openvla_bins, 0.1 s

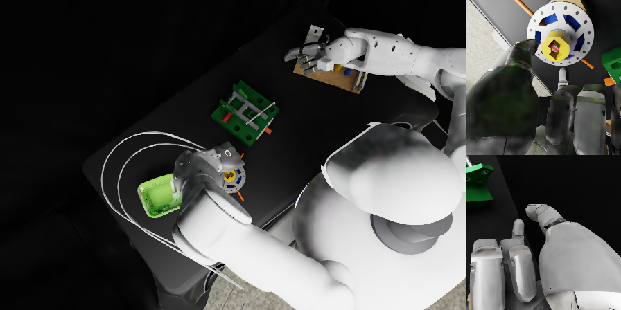R 184 -337 1099, -98 14 16, -17 -8 -98, 15, tips -40 -84 193, -38 -105 193, -22 -78 94, -2 -80 88, 17 -86 79. L -16 61 1044, -10 32 94, 64 -70 31, 51, tips -57 67 193, -56 129 193, -27 82 91, -7 83 86, 12 89 76. Camera 1208, -1 -20 -98

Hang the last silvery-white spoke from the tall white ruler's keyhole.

121 137 132 138 131 115 44 128 128 128 128 128 128 128 128 128 128 128 128 128 128 128 128 128 128 128 128 128 144 128 128 128 128 128 128 128 128 128 128 128 128 128 128 128
